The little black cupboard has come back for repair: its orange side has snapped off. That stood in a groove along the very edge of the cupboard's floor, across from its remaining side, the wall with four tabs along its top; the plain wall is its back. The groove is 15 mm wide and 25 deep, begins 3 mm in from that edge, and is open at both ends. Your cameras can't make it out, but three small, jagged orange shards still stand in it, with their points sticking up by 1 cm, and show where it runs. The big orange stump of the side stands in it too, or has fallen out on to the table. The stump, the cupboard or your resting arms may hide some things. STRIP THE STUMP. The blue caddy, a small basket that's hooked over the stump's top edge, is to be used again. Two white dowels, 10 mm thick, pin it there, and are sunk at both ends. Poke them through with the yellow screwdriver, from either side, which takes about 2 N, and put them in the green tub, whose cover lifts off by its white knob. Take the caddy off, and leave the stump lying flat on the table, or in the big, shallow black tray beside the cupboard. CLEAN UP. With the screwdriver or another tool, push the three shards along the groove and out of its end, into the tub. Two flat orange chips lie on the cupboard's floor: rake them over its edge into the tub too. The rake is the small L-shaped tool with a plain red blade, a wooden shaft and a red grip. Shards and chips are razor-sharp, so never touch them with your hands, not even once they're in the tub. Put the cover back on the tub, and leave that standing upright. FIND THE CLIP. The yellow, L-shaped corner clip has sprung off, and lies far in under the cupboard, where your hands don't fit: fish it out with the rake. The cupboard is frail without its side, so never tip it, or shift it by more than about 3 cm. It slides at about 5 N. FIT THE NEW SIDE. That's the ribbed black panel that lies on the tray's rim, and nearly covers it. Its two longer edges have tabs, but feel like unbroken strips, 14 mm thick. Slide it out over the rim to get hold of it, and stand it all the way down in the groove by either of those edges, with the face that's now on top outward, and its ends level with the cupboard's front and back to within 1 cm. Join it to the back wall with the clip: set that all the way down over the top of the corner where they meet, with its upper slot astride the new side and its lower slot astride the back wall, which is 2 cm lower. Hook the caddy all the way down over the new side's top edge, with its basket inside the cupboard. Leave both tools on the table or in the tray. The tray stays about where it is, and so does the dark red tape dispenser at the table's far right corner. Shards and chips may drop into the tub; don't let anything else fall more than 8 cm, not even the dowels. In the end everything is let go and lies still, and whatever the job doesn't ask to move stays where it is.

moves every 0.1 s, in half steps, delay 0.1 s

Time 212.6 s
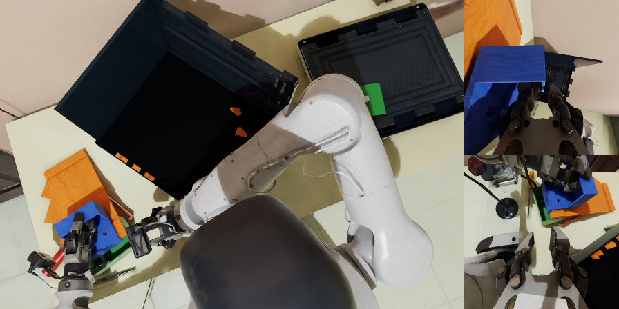C580 R447752246429565471462500593031e540657295 L406754259492520598489402519004e405683145

L488452524518506510496
L457460562517512507496
L435472591513516506496
L421486603513516506496
